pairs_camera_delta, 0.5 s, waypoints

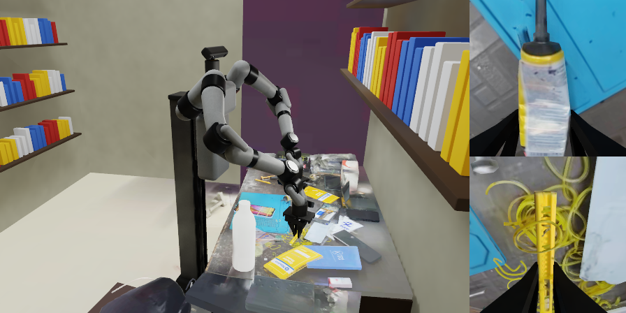R 231 289 1286, -2 94 34, 86 19 -48, 12. L 270 176 1586, -6 96 29, -70 -25 67, 44. Base. Camera 725, 0 -94 -34

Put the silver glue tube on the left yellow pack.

R: position x=+8 y=-30 z=-6 rotation rx=+0.2 ry=-0.5 rz=-1.8 grip=-12 | L: position x=+2 y=-24 z=-15 rotation rx=-0.8 ry=+1.5 rz=+0.0 grip=-44
